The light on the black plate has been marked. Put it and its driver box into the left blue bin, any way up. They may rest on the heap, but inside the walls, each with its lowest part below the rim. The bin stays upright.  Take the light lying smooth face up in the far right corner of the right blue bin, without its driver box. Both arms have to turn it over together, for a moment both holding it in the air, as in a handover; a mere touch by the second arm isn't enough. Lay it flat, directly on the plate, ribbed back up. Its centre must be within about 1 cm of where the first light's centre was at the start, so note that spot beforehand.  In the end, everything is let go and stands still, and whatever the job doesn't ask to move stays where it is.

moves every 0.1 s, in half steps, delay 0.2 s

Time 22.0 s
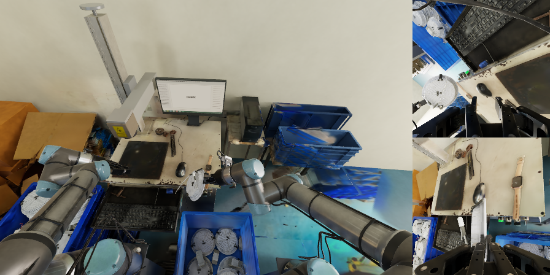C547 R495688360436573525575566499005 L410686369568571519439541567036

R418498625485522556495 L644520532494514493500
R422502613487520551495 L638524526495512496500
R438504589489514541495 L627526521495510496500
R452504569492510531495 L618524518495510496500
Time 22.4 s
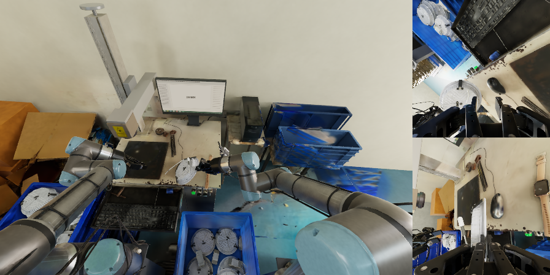C547 R485688375423558528557581488005 L427688374571570512444544570036

R468504543495506519495 L594520513497508497500
R481502527498504512495 L572516508497506497500
R489500513498502506495 L547512505
R493498506 L527508502
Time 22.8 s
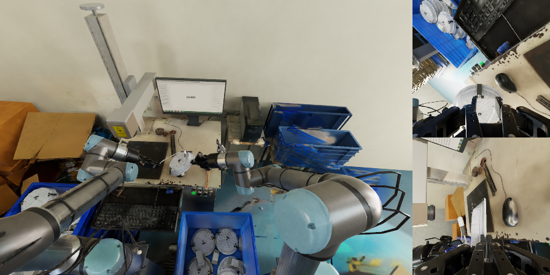C547 R481688382419551529548586484005 L438690376572569509447546571036

R495498502 L515504501
L506502500
hold
hold
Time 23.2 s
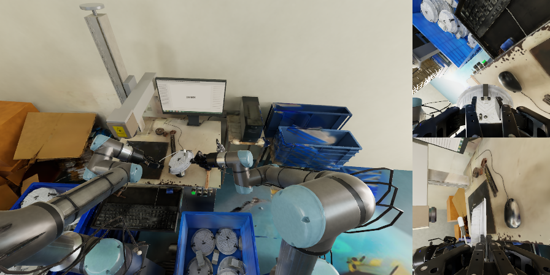C547 R480688383419550530547587484005 L442691376572568508448547572036

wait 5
L503506497
L506512496
L514528492
L521544491
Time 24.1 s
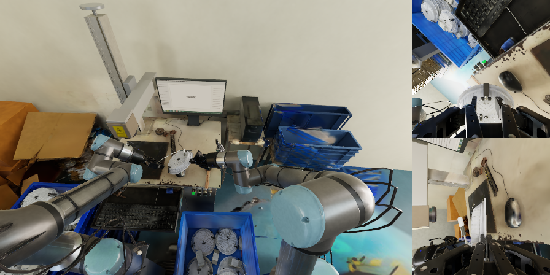C547 R480688382418550529547587484005 L442691376573568508448547572036

L528556489
L532562489502498501500
L531558491
L531552493
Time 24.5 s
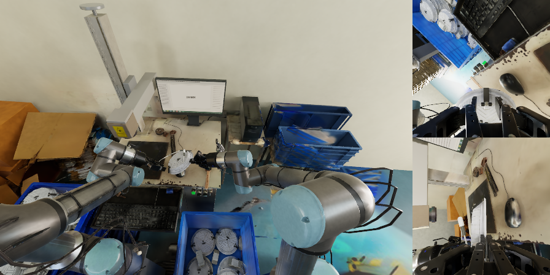C547 R480688382418550529547587484005 L445696375573568508448547572036

L529544496
L526536499
L522526500
L516518502
